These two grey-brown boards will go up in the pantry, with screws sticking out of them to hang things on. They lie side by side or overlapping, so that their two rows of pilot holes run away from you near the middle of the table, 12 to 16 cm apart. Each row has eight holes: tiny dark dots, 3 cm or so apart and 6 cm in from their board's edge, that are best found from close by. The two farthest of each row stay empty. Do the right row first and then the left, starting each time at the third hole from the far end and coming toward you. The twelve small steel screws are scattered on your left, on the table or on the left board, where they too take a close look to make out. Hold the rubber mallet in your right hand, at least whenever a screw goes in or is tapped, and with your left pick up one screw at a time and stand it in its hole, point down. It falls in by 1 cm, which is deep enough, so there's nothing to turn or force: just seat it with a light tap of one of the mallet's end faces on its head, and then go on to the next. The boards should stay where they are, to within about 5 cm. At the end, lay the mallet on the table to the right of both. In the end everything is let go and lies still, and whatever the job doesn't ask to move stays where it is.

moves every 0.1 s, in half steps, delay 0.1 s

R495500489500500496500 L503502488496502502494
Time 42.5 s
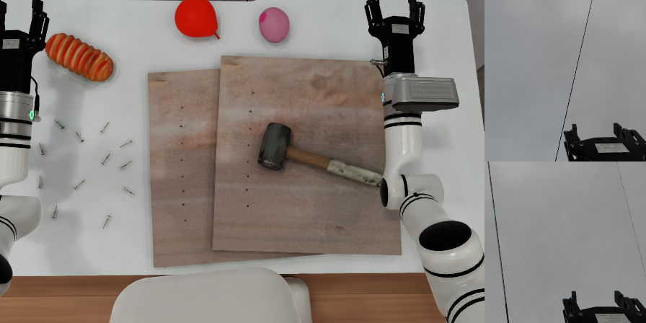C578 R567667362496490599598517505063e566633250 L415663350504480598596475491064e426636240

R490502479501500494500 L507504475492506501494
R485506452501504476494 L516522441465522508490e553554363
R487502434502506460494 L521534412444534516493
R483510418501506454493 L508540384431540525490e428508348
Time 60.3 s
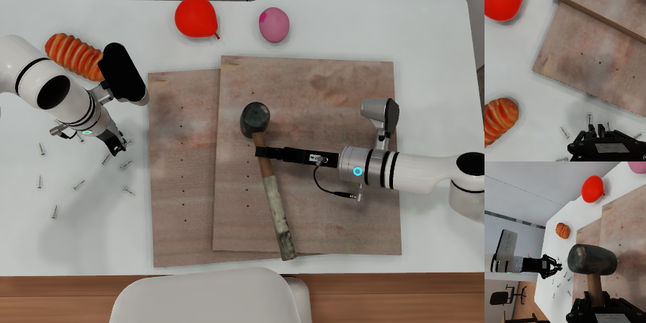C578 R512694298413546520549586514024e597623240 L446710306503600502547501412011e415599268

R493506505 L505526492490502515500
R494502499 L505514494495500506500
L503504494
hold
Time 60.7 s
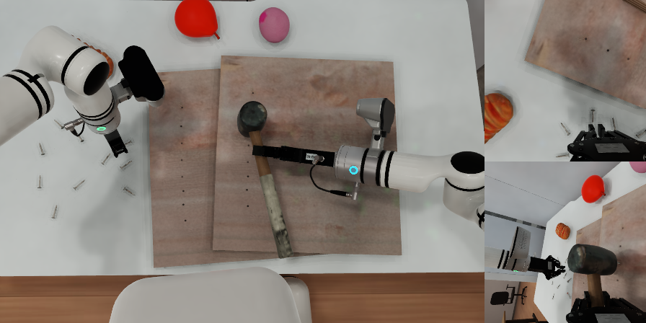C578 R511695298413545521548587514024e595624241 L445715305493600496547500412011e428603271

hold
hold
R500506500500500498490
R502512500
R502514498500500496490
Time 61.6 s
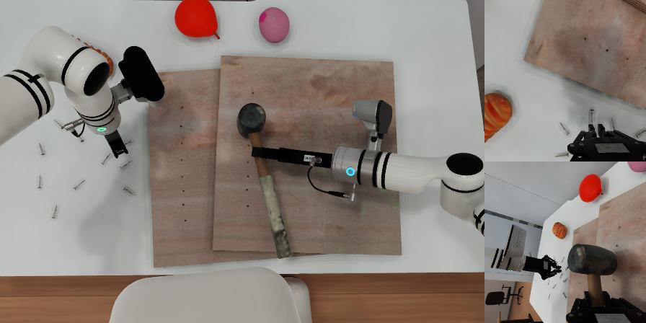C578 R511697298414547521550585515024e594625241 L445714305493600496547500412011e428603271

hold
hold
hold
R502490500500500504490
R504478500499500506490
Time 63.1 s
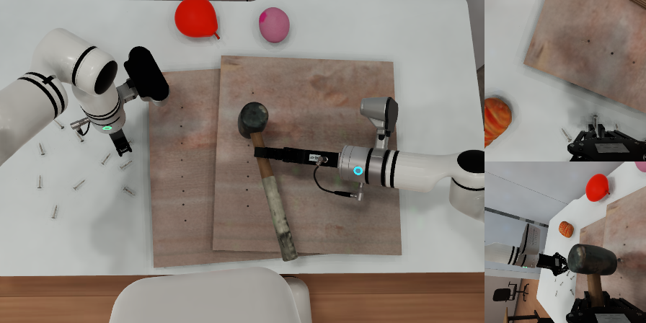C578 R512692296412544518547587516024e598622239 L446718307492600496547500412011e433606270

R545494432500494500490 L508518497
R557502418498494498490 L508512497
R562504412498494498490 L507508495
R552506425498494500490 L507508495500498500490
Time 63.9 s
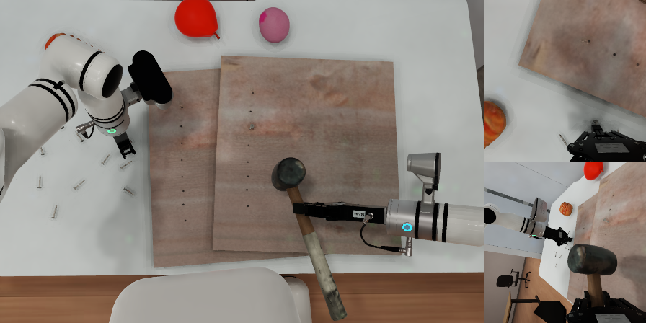C578 R528691273411544512546587519024e608617224 L447721306492600496548500412002e436609269

L504504498e505510494
L504504498e505510494
L501506494
L501504494
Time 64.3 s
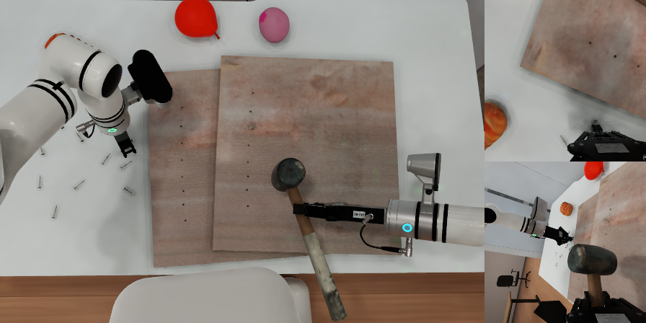C578 R528691273411544512546587519024e608617224 L447721307492600497548501412002e435609269

L501504494
L501496494
L501486494
L498484500496526500499
L495486506496552500499
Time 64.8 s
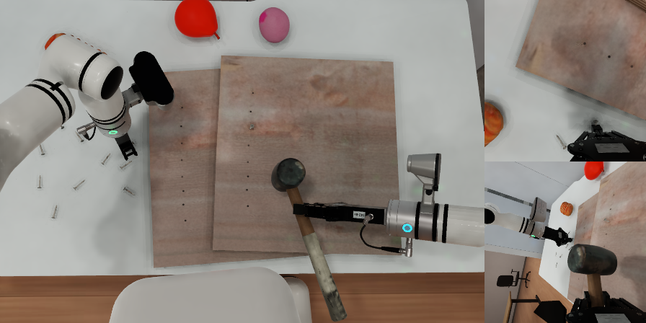C578 R528691273411544512546587519024e608617224 L448719306492600496544499410002e434608269

L502490504496570498499
L500492504494584495499
L495498508498580498499
L497504506504570498499
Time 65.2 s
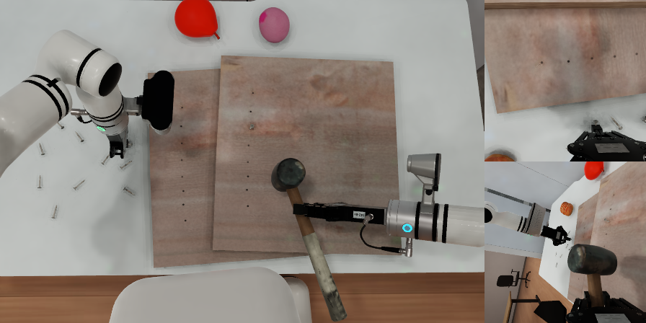C578 R528691273411544512546587519024e608617224 L447718306492600496491496401002e432607270

L497510506508540499499
L493510507510508501499
L497508506
L502506504e499514494
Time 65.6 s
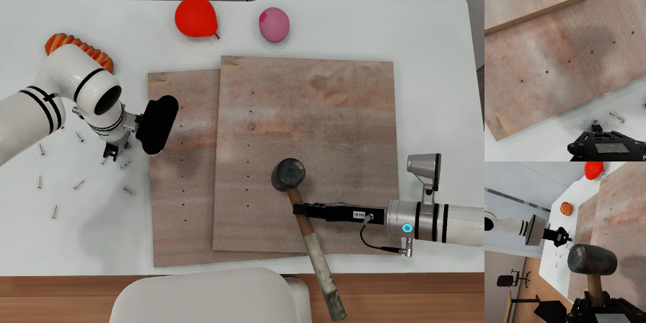C578 R528691273411544512546587519024e608617224 L447720306491600502468499405002e428607269

L502502504500500500514e499514494
L500500500500502500509
L502486500505502513506
L502474504511500527500
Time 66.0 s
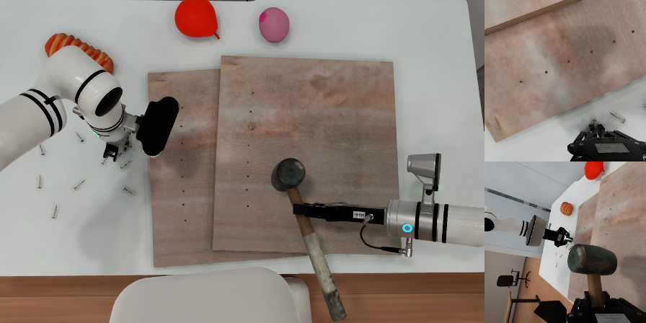C578 R528691273411544512546587519024e608617224 L446720306489599503468499405010e429608269

L509466507514504536500
L513466507516506540500
L516480504509506525500e557514494
L516494502503504506500e519514494
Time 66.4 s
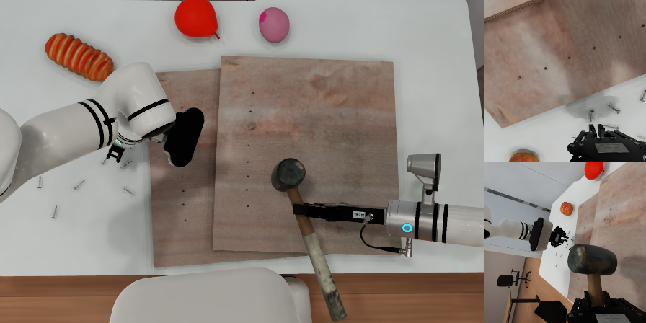C578 R528691273411544512546587519024e608617224 L446714306466593512468500405010e439606271

hold
hold
L502498504
L502498504
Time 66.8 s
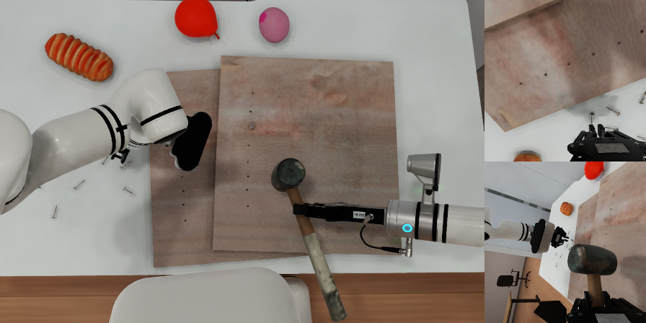C578 R528691273411544512546587519024e608617224 L447714306464593512467500406010e442607270

hold
hold
hold
L500508500500498500500
L498518500500496500500
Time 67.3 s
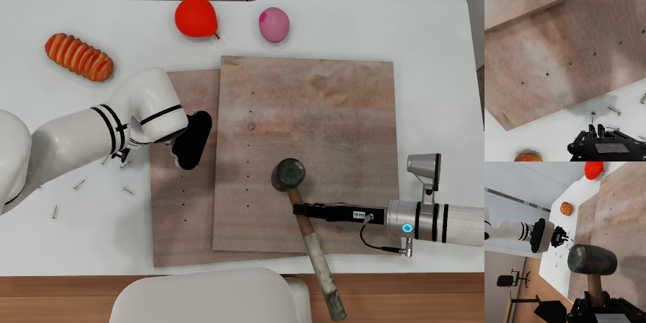C578 R528691273411544512546587519024e608617224 L447714307464593513468500405010e442608270

L502524496498496500500
L505526494
L509522493
L509518493
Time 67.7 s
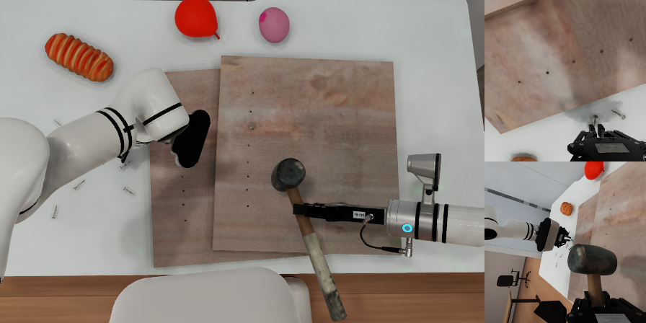C578 R528691273411544512546587519024e608617224 L446718307463592511470500405010e445611268

L506512497
L504508496
L504508496500500498491e497512494
L504508496500500498492e497514494
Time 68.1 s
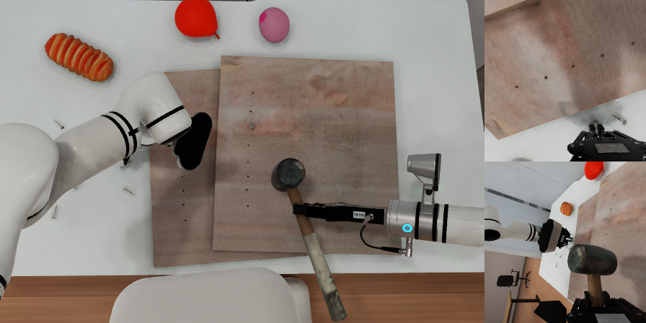C578 R528691273411544512546587519024e608617224 L446720307464592511470500404006e446612267

L503506494
L503504494
L505504494
L505504494
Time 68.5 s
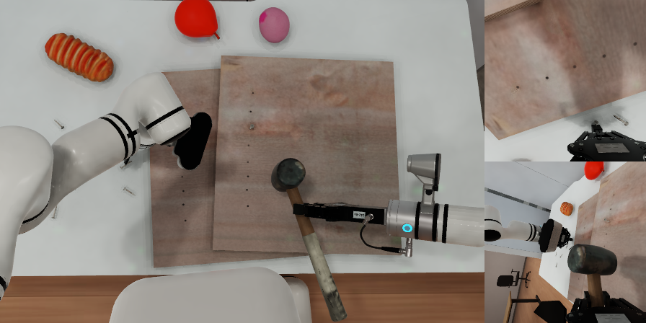C578 R528691273411544512546587519024e608617224 L446720307464592512470501405002e445613267

L503504494
L503504494
L505504494
L505504494
L505496494
L505486494
L502476496502492498499
L500472500506486499499
L518456500510472497499
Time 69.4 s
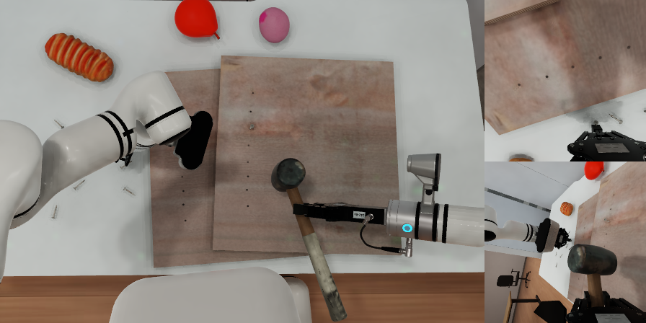C578 R528691273411544512546587519024e608617224 L447717306464593511474501403002e444611268

L534440498517460496499
L565442495519458494500
L581448491517458494499
L606462485517460490499
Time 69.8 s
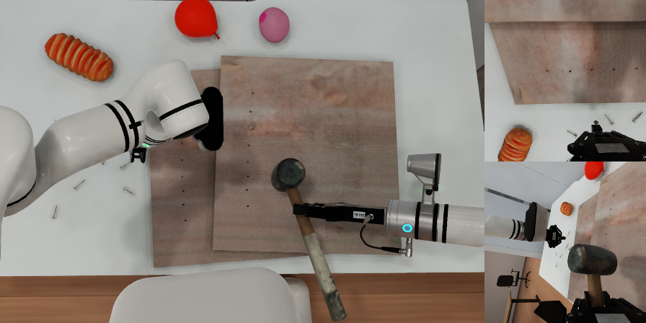C578 R528691273411544512546587519024e608617224 L455706305464593511505514401002e445606270

L617472482520460486499
L627488479524468448500
L629496481531476415499
L606502491529482396499e296558468
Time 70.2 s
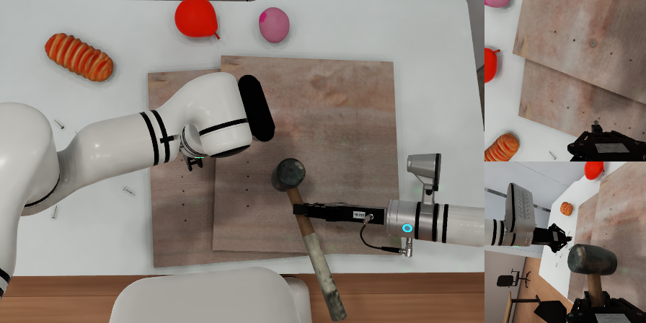C578 R528691273411544512546587519024e608617224 L481702301485597519536523409002e446606268

L593512492525490394499
L569524493522502402499
L550534487517512419499
L519524494514508445499
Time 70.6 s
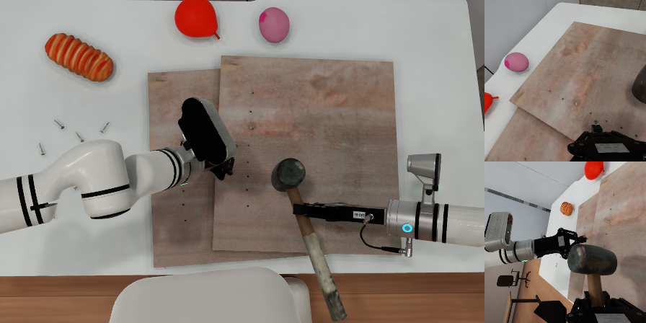C578 R528691273411544512546587519024e608617224 L502704300551579535547508412002e414619256

L512508503516508445499
L514504503518512440499
L505496511514508459499
L514486499508508479499e525508507
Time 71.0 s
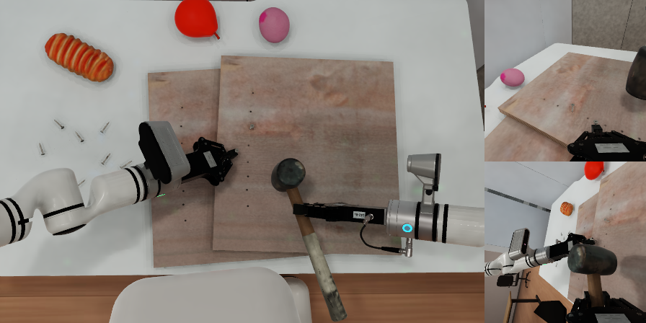C578 R528691273411544512546587519024e608617224 L503708301576553538544501410002e410623251

L515490496503504494500
L508494501
L506498499
L504498500
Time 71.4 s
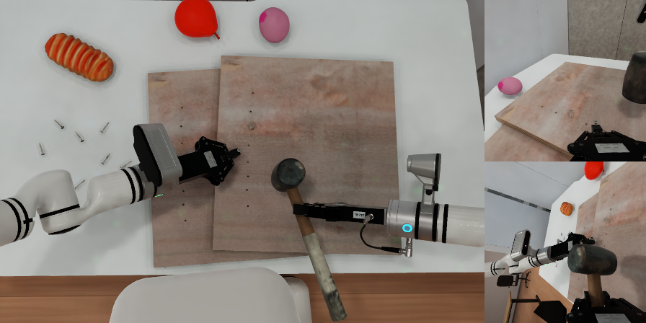C578 R528691273411544512546587519024e608617224 L504707301580548537542500409002e413624251

L504498498
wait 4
L509502509
L518504520
L524502523
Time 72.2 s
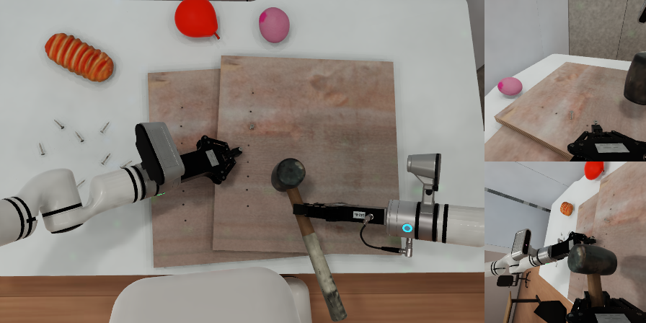C578 R528691273411544512546587519024e608617224 L505707302580548537542500409002e414624252

L526500521
L517502512
L510502503e505514486
L502506500e500518482
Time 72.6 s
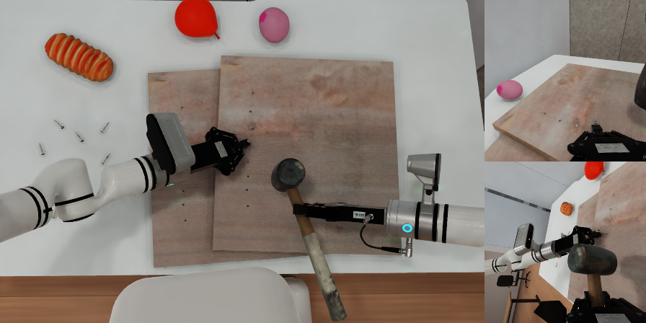C578 R528691273411544512546587519024e608617224 L509707306580547537542500409002e419625254

L496514496
L496508498
hold
hold
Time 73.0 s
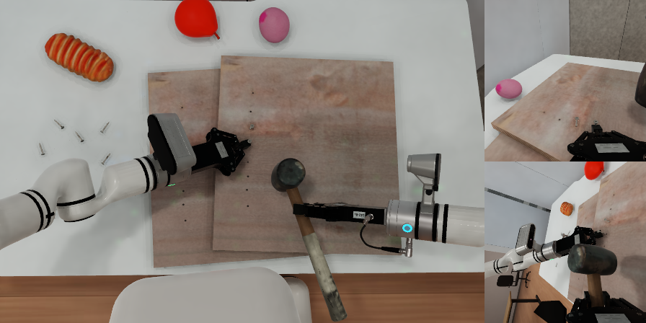C578 R528691273411544512546587519024e608617224 L509708305580547537542500409002e419627252

hold
L500502498
hold
L500506498
L500508498
L500508498
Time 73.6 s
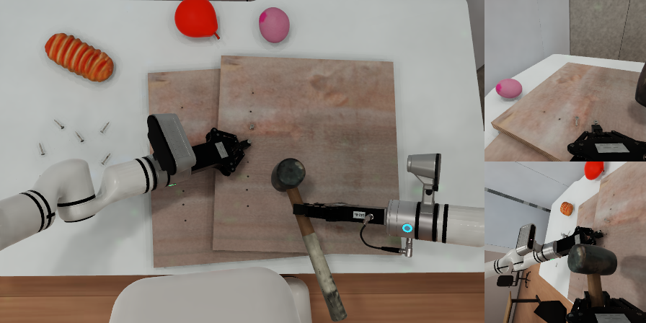C578 R528691273411544512546587519024e608617224 L509709305580547537542500409002e420627251

L502506498e501512486
L502502498e499512486
L498504496
L498504498
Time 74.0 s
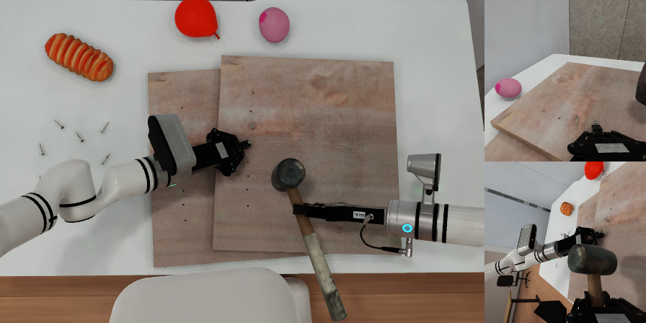C578 R528691273411544512546587519024e608617224 L509710305580547537542500409002e420629250

hold
hold
hold
L500498498500500500517
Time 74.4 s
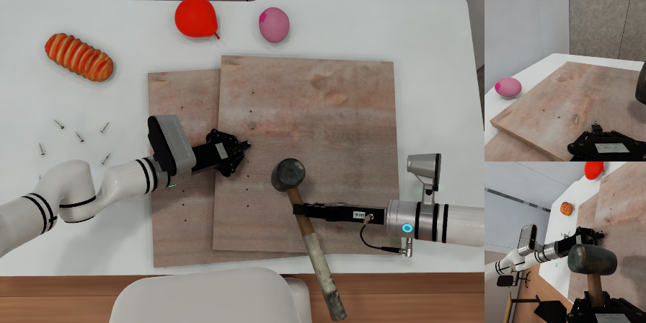C578 R528691273411544512546587519024e608617224 L509710305580547537542500409002e420629250

L500496498500500500517
L492496499500500500513
L484496500
L473484493
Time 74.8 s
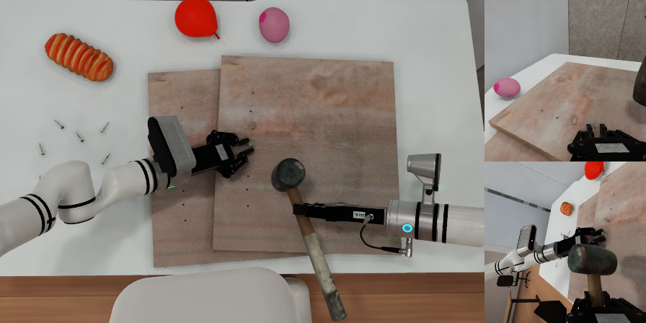C578 R528691273411544512546587519024e608617224 L509709304580547537542500409017e418628249

L461472486
L464482496
L476494503502500502500
L482492498517514514500e480490496
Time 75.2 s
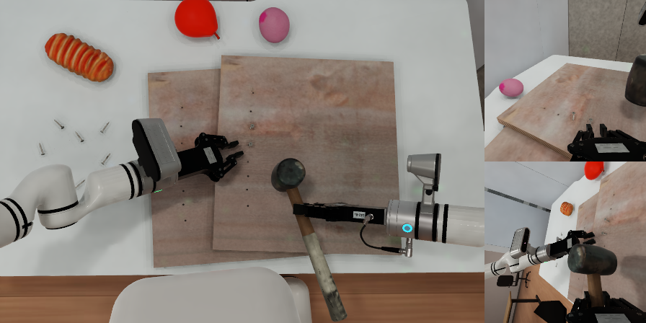C578 R528691273411544512546587519024e608617224 L504706302580547537542500409017e411625248

L481488494532526523500e472480501
L462490494550544538500
L453490491561556547500
L445486492567566547500
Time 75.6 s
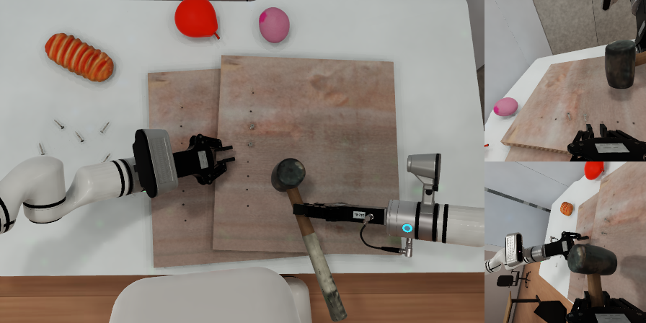C578 R528691273411544512546587519024e608617224 L500704299578554530515531406017e406620250

L439488489568572545500
L433492489568576543500
L435492485566578539500
L431496483563582535500
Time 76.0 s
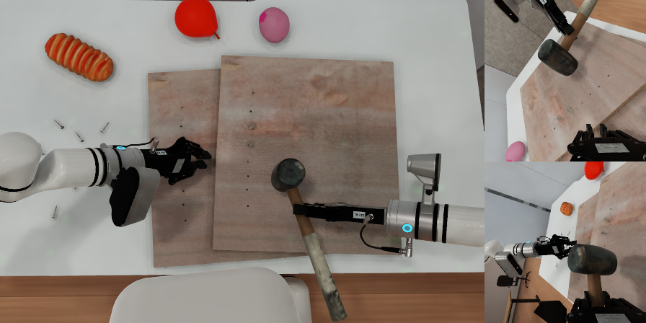C578 R528691273411544512546587519024e608617224 L488703295572566519455567441017e401608255

L429498482561584533500
L429504482557584530493
L432504481555588528493
R491500513 L435506483554590524495
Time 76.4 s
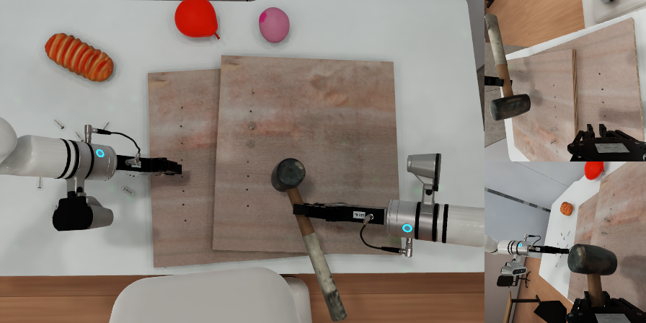C578 R528691273411544512546587519024e607617225 L474703290565576507424563513013e398601256

R479502524 L435510483550592519500e491500491
R461502544 L440514482546594517500e497512494
R450504553 L442520478543596515500
R448502555 L454520479539598510500
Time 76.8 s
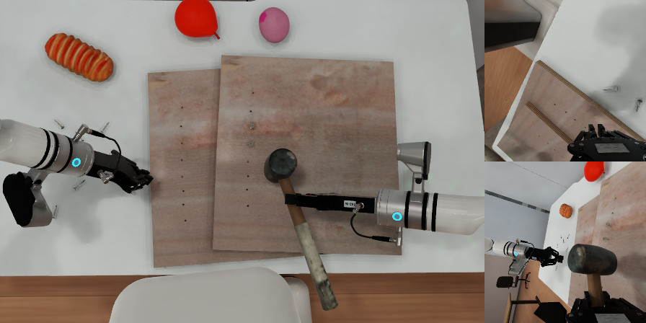C578 R523691278411545512546587518024e605619229 L461706286554584496451536580011e397600256

R453506547 L459520486537598508500
R462508538 L471522487532598503500
R466510533500498500490 L479522490528598501500
R473512523 L493518493520576498500
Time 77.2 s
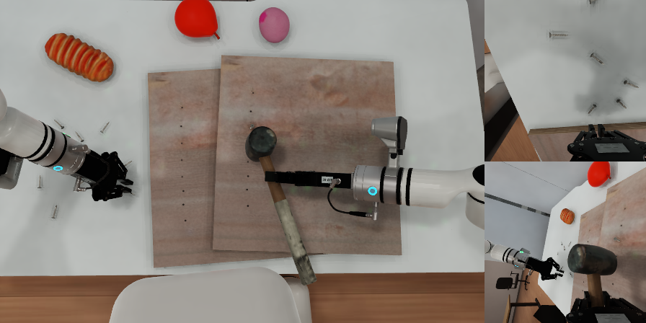C578 R516693287411544512546587518024e600622237 L453710283542589483520509598011e401603258

R478512516 L500516496514556497500
R487510507 L500512498506530499500
R492506503 L504506500502510500500
R496502502
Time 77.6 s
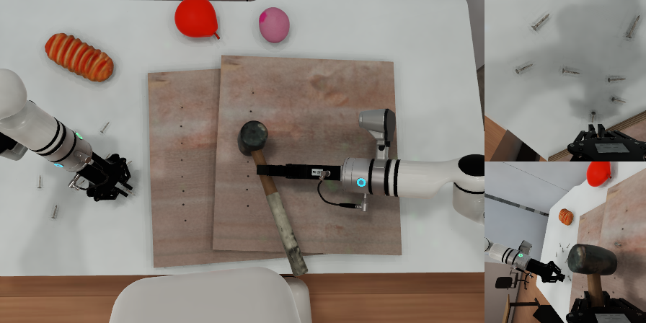C578 R513696290411545512546587518024e596624240 L452714282536591478552500585011e407606261

R496500502
R498498504
R498498504
R498498504
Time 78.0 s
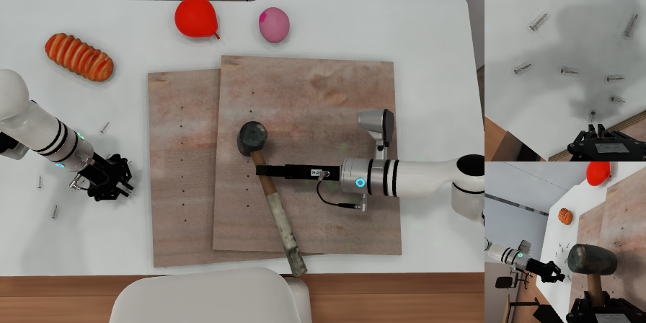C578 R513696290411545511546587518024e595624241 L452714282536591478553500585011e407606261

R498498502
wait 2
R500504500500500498490
R502510500
R502514498500500496490
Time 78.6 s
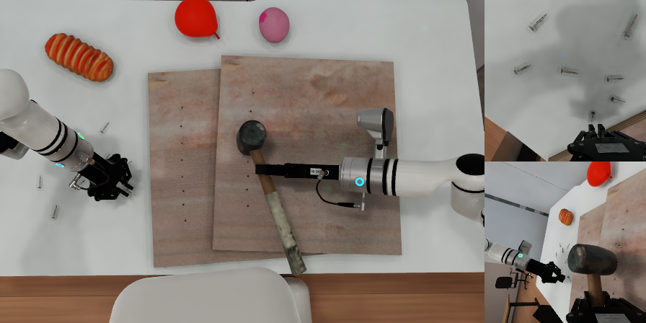C578 R512696290411545512546587519024e595624241 L452714282536591478553500585011e407606261

R502516496501500494490
R502516496
R508520497501500494490
R500500500500500500490
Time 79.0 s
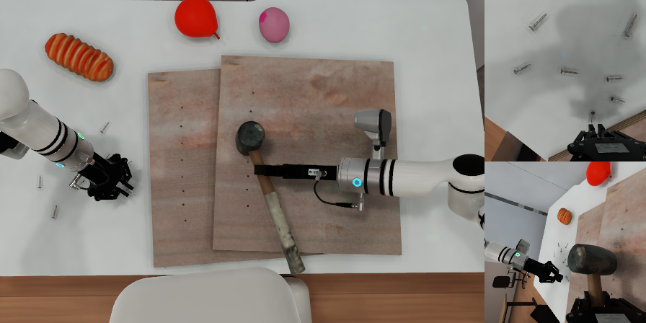C578 R512697290412546512547586520024e595624241 L452714282536591478553500585011e407606261

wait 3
R504490500500500502490
R504478500499500506490
R502484500
R502496498
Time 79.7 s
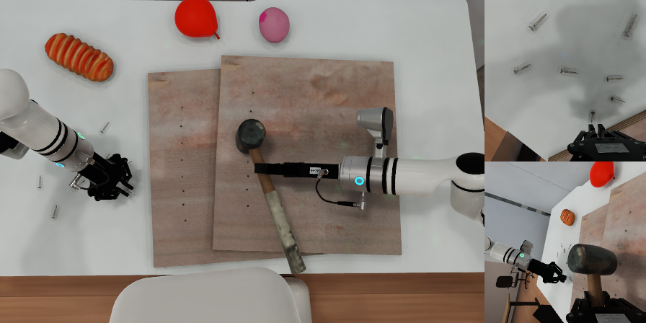C578 R512695291411544512545587520024e595624241 L452714282536591478553500585011e407606261

R504502498
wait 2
R504496496 L500508500500498500500
R505490494500496500490 L502518500
R516486482500494498490 L500524498
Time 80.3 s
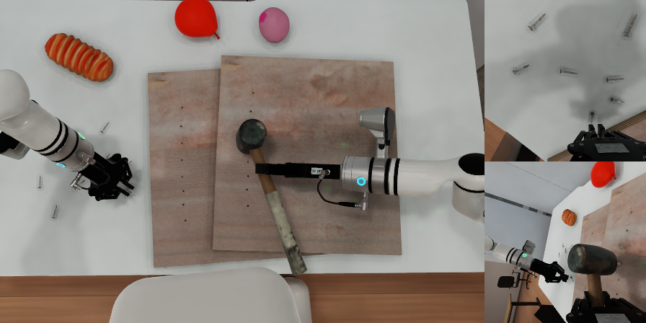C578 R512694290410543511545587520024e596623240 L452715283536591478552500585011e408607261

R525484469500492498490 L502524496498498500500
R542490448498494498490 L500520496
R553496435498494498490 L503514494
R563502422498492498490 L500510496
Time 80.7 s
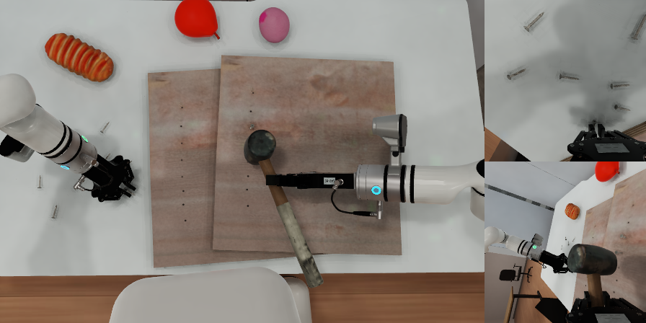C578 R518690283410543507544587522024e601620237 L452719283536591478552500586011e410610261

R567504419498494498490 L500506498
R556504429498496498490 L500506498500498500491
R544504444498496498490 L500508498500500500491
R523502472 L498504498
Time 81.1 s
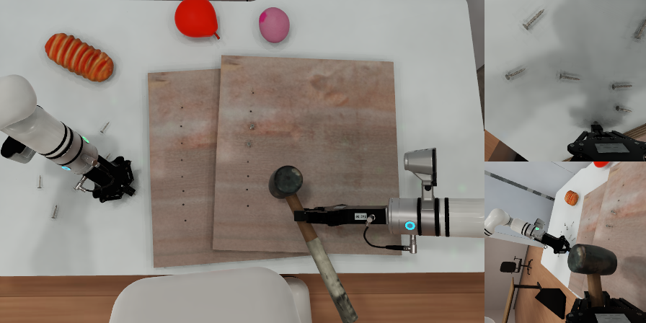C578 R529691269410544503544587524024e607617228 L452720283537591478551500586003e411611261

R509502489 L496504498
L496504498
L496504498
L496504498
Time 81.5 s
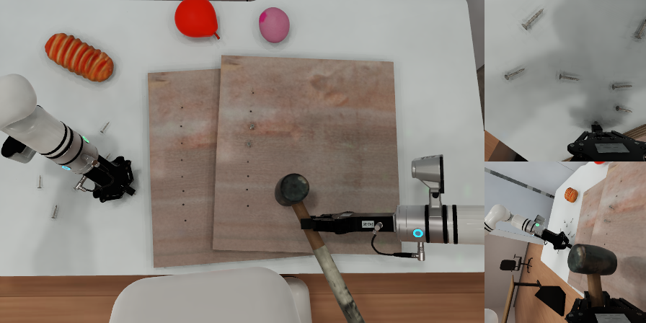C578 R531691266411545502544587524024e608616227 L452720283537590478551500586002e411611261

L496504498
L496504498
L496504498
L496504498
L496494498
L496486498
L496480500502502498500
L494478501506506497499
L506464505522532482500
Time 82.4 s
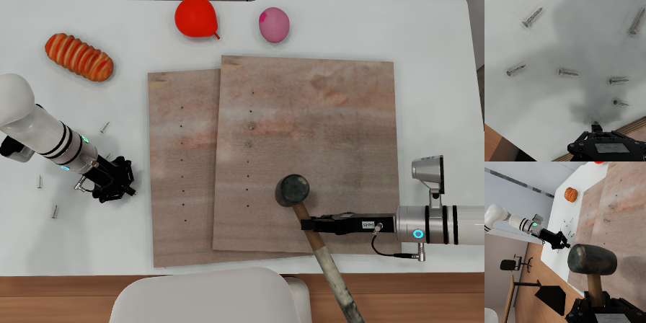C578 R531691266411545502544587524024e608616227 L453717282537590478553498585002e408609260

L515450508537556470500
L531450511550564465500
L545454511556568464500
L561462511562568466500
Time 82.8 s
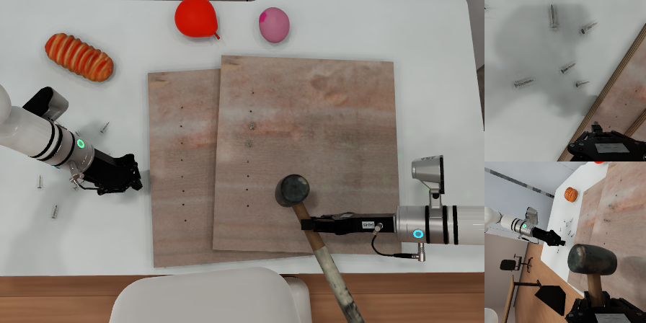C578 R531691266411545502544587524024e608616227 L460707284550586487579462549002e400607255

L573470512564564469499
L585482511567564473500
L593490512571562473500
L597498512575560476500
